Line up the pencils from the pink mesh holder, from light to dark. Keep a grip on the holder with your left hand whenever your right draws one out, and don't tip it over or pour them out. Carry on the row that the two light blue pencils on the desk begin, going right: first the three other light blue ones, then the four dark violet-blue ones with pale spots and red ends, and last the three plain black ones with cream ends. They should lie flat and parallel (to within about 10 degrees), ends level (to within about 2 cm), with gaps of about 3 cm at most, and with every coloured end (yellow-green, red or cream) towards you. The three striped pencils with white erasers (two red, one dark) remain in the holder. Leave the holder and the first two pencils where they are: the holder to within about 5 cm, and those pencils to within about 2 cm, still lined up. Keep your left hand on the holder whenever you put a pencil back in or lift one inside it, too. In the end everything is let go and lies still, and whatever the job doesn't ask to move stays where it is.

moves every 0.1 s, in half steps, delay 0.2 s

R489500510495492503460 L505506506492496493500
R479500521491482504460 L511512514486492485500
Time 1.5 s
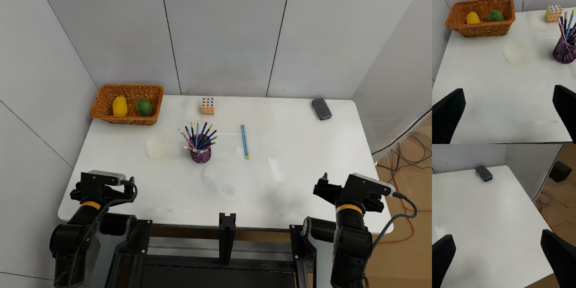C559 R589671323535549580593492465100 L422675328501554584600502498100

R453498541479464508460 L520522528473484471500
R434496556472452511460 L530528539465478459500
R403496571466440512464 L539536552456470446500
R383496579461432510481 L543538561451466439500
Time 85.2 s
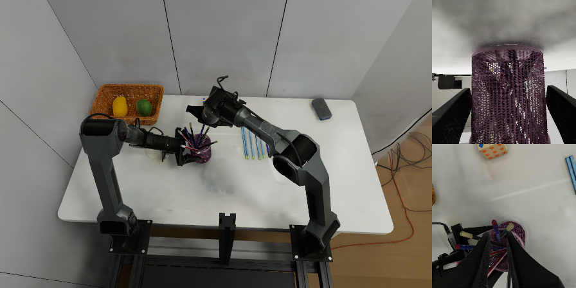C559 R487690390483591538593527475018 L479719381586550511485503599084

R502492499
R502492499
R502492499
R502494499
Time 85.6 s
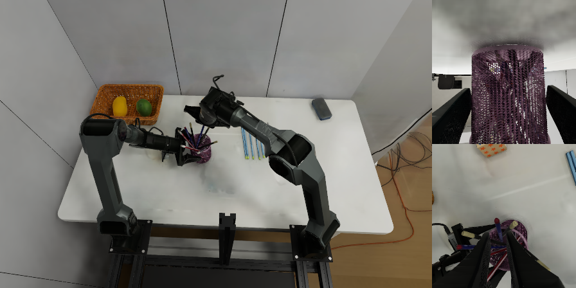C559 R487690390484591537593527474018 L479719381586550511485503599084

R502494499
R501494497
R501494497
R501494497
R502494499
R502494499
R502494499
R500494500
R502494499
R500494500
R500494500
R500494500
R500494500
R499496498
R499494498
R500496500
R500496500
R500494500
R497500504
R496504506502498499500
R494508510
R492512511
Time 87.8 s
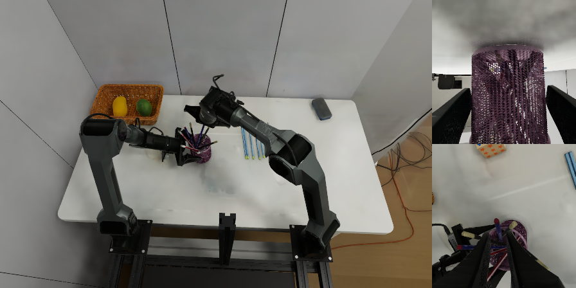C559 R487690390485591537593526474018 L479719381586550511485503599084

R490514511502496499500
R491508509
R492508511
R493508512
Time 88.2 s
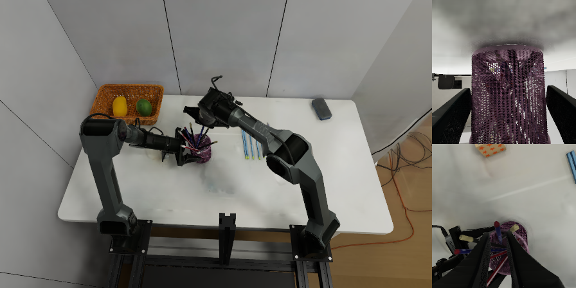C559 R487692391486592537593525474018 L479719381586550511485503599084

R493510512
R492512515
R494514516
R495512513
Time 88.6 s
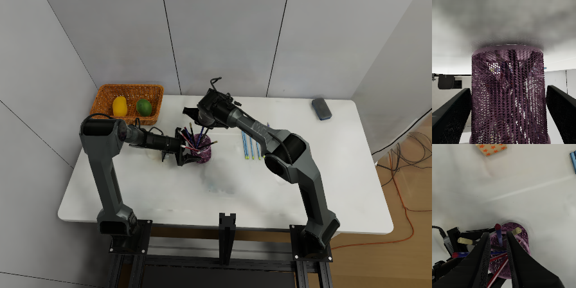C559 R486694391486592537594525475018 L479719381586550511485503599084

R496510515
R496512515
R496514515
R496510515
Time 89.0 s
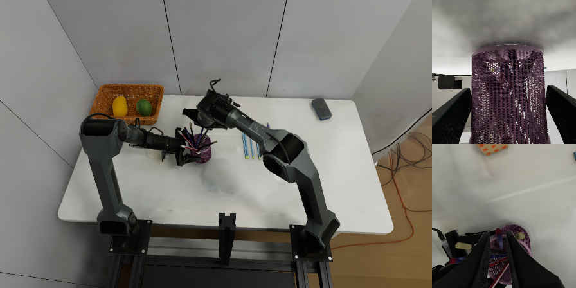C559 R485696392486592537594525475018 L479719381586550511485503599084

R497504512
R498500510
R498498510
R497496508
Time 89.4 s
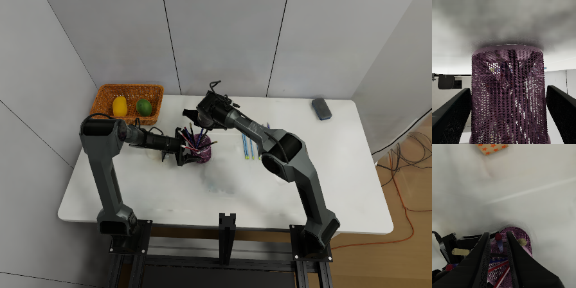C559 R485698393486592537594524475018 L479719381586550511485503599084

R499498507
R500498504
hold
hold
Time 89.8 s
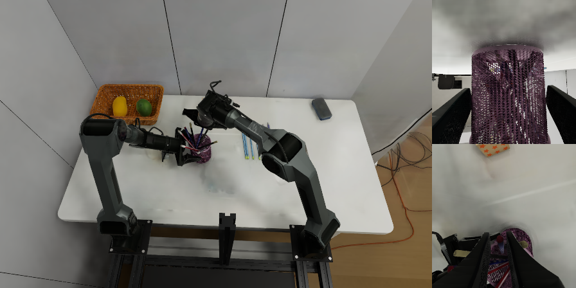C559 R485698394485592537594525475018 L479719381586550511485503599084

hold
R501500502501500502495
R500500500500500500495
R502500499500500500495
R501502497500500500495
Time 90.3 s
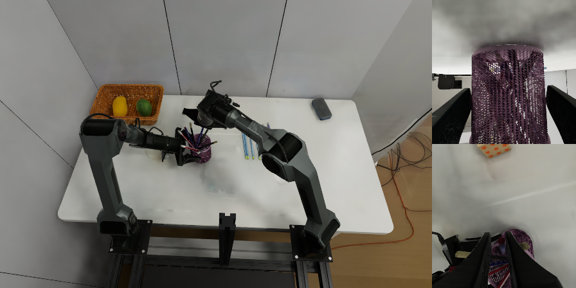C559 R485698394484591538593526476015 L479719381586550511485503599084

R501500497500500500495
R501500497500500500495
R501500497497500499495
R501500497497500499495
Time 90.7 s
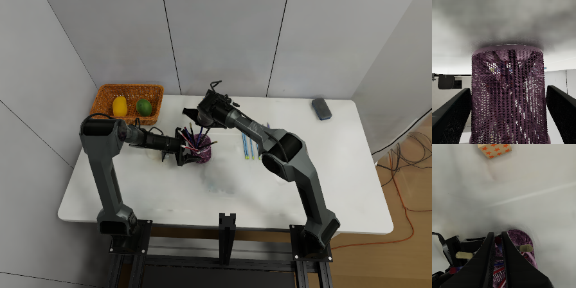C559 R485698394484591538593526476007 L479719381586550511485503599084

R503500496498500501495
R501500497498502501495
R501500497498502501508
hold
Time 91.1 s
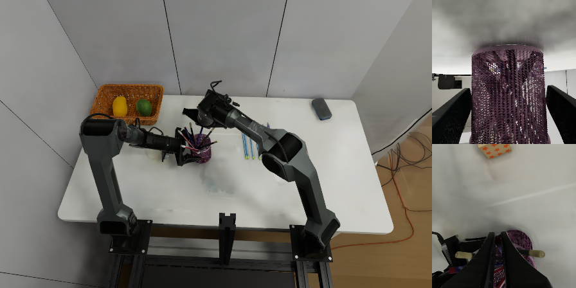C559 R485698395484591538594526477006 L479719381586550511485503599084

R507484505
R513468514498500501500
R523446524501496502500
R532434529502494504500
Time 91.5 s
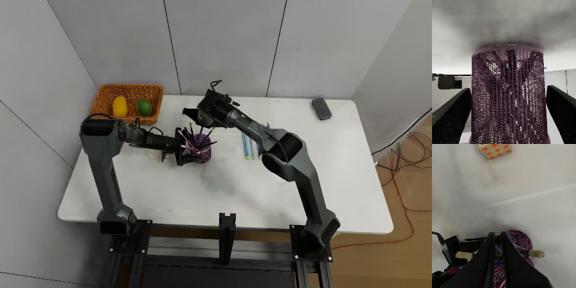C559 R485696396484591539594526477006 L479719381586550511485503599084

R537422522503492505500
R538408515504490509500
R539396508509490514500
R538390504512488516500
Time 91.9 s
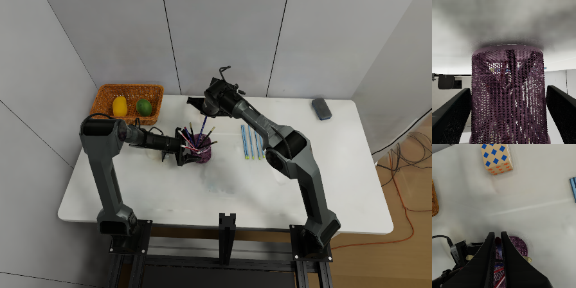C559 R490687401481590540594528481006 L479719381586550511485504599084

R542400513520490519500
R546414522527492520500
R568446536536494514500
R588472544544494508500
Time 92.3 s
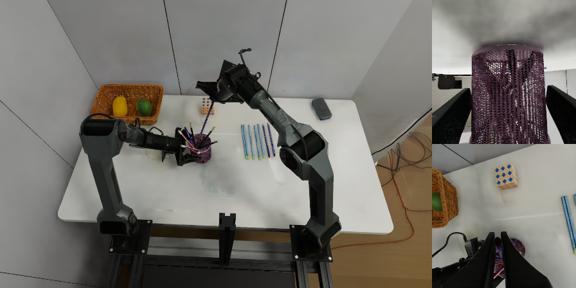C559 R497671404471584546592538489006 L479719381586550511485503599084

R619504540549494496500
R638524533552494488500
R647538520552496479500
R648544513553500477500
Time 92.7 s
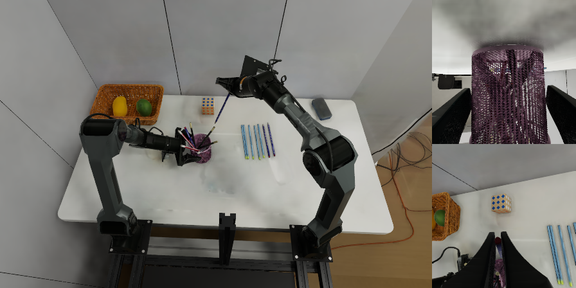C559 R517670411469569565592539503006 L479719381586550511485503599084

R645548501555504471500
R645552496555508467500
R633556489554512465500
R624558485551516464500
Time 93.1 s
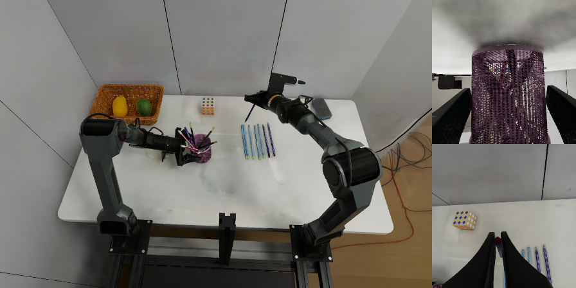C559 R540679412477555580596524511006 L479719381586550511485503599084

R582556487541514475500
R547560491530512483500
R519552475514508493500
R510542457501506497500
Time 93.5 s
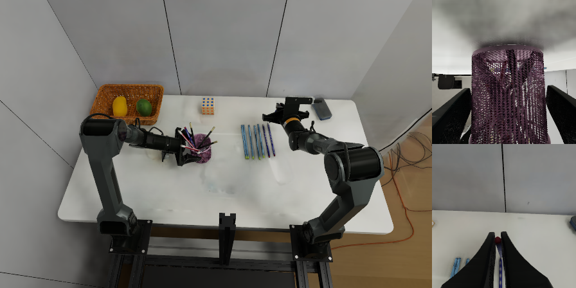C559 R557690409490537593600503509006 L479719381586550511485503599084

R507544441491502500500
R504554431484500499500
R505562429479500499500
R503568428478500500500
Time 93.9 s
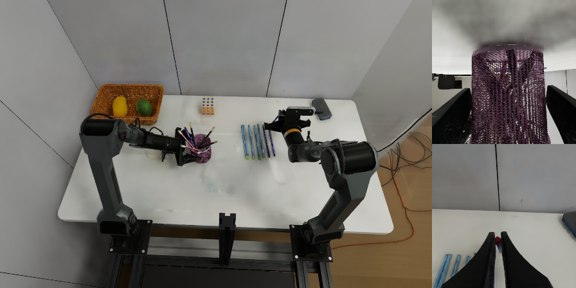C559 R559694404494531595600501507006 L479719381586550511485503599084

R504574431476502501500
R504578431476502501500
R506584435474502501500
R504590436473502500500
